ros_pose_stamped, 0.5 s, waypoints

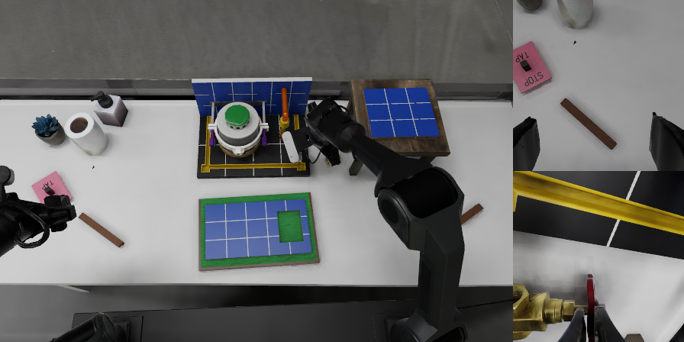R 452 -172 52, 31 -17 -93, 92 31 25, 5. L 209 358 282, 59 8 -80, 12 -99 -1, 69. Camera 3 5 849, 42 -1 -91, -2 -100 0
right_pose: {position: {x: 0.4518, y: -0.1717, z: 0.0521}, orientation: {x: 0.587, y: 0.789, z: 0.026, w: 0.179}}
right_gripper: {position: 0.0046}
left_pose: {position: {x: 0.2091, y: 0.3576, z: 0.2817}, orientation: {x: -0.947, y: -0.056, z: -0.314, w: 0.021}}
left_gripper: {position: 0.0687}

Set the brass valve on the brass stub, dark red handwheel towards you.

right_pose: {position: {x: 0.4473, y: -0.1608, z: 0.1047}, orientation: {x: 0.572, y: 0.797, z: 0.054, w: 0.184}}
right_gripper: {position: 0.0000}
left_pose: {position: {x: 0.2090, y: 0.3577, z: 0.2816}, orientation: {x: -0.947, y: -0.056, z: -0.314, w: 0.022}}
left_gripper: {position: 0.0690}
